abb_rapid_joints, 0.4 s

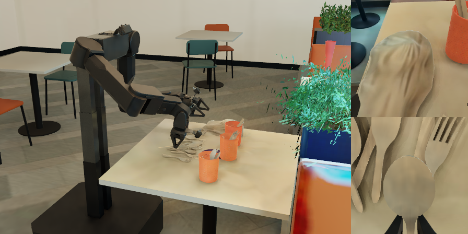R joints -64 24 97 -86 -96 -55 67, 406 -113 62, -20 -1 -98, 13 -99 -1, 13. L joints -4 -6 2 104 4 1 -32, 440 251 117, 92 5 -38, 4 -100 -2, 99. Camera 1003 -1722 833, -33 88 -34, 94 35 0
T_ROB_R: MoveAbsJ [-64.0,24.4,96.6,-86.4,-96.0,-55.3,67.4], vmax, fine, tool0;
T_ROB_R: g_MoveTo 13.1;
T_ROB_L: MoveAbsJ [-4.4,-5.6,2.3,104.4,4.2,1.0,-32.3], vmax, fine, tool0;
T_ROB_L: g_MoveTo 98.9;

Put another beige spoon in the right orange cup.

T_ROB_R: MoveAbsJ [-65.5,26.1,96.6,-85.1,-95.4,-53.4,67.4], vmax, fine, tool0;
T_ROB_R: g_MoveTo 7.6;
